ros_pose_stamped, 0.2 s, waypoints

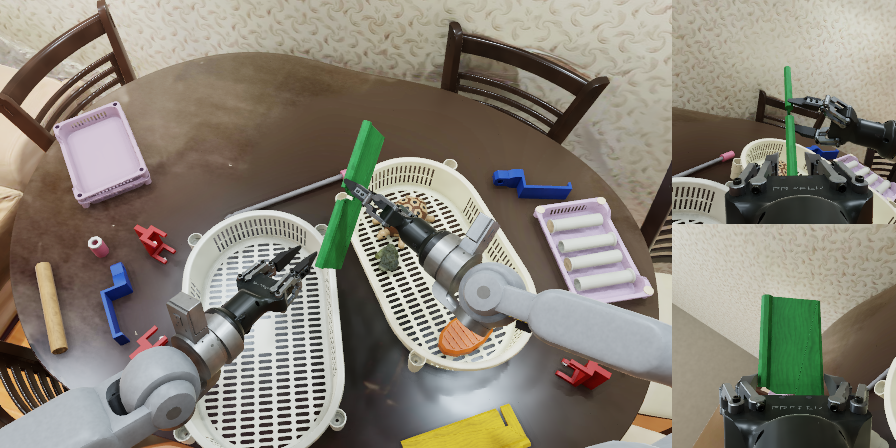R 565 -227 285, 92 38 -13, 12 -58 -81, 80. L 468 -101 286, 57 -79 -22, -73 -61 31, 32. Camera 66 -25 1026, 50 -16 -85, -30 -95 0
right_pose: {position: {x: 0.5654, y: -0.2269, z: 0.2848}, orientation: {x: -0.723, y: 0.209, z: -0.516, w: 0.409}}
right_gripper: {position: 0.0796}
left_pose: {position: {x: 0.4682, y: -0.1007, z: 0.2857}, orientation: {x: 0.744, y: -0.239, z: 0.502, w: 0.372}}
left_gripper: {position: 0.0322}

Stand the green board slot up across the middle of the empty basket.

right_pose: {position: {x: 0.5671, y: -0.2270, z: 0.2880}, orientation: {x: -0.722, y: 0.208, z: -0.518, w: 0.409}}
right_gripper: {position: 0.0391}
left_pose: {position: {x: 0.4728, y: -0.1068, z: 0.2835}, orientation: {x: 0.744, y: -0.239, z: 0.502, w: 0.372}}
left_gripper: {position: 0.0315}
